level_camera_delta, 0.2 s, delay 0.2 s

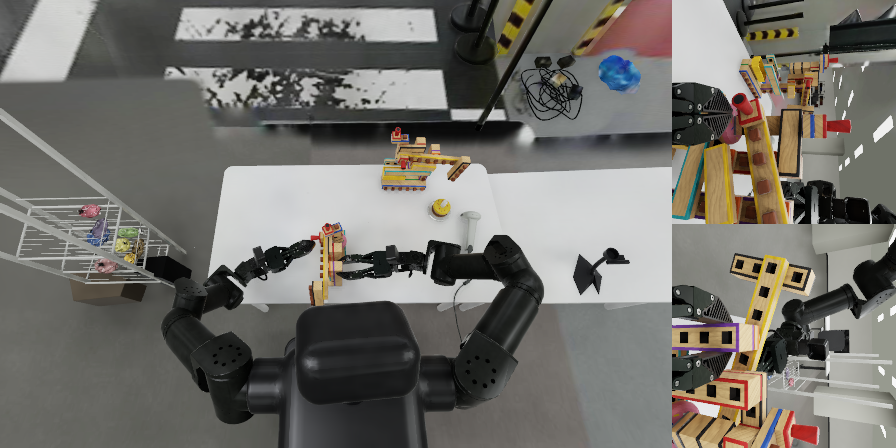R 6 1116 280, -97 25 -2, -2 1 100, 31. L -96 1164 382, 90 8 44, 44 0 -90, 0. Camera 1337, -1 93 37, 100 1 0

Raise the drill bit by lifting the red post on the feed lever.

R500500500500500500469 L521513510504500493500
